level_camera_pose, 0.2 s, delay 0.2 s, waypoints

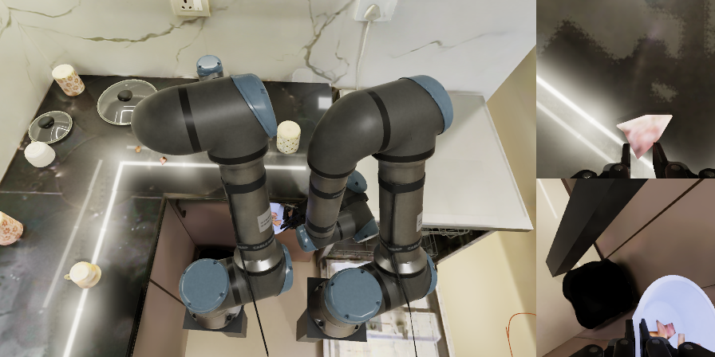R 61 1035 401, -62 77 -14, -73 -49 47, 7. L -168 963 751, 0 100 0, -79 0 -61, 23. Camera 977, 0 87 50, 100 -1 0
R515759350438577486427451547007 L458741438500600500421500439023

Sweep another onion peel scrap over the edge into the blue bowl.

R515759350438577485427451548000 L483741403500600500418500443023
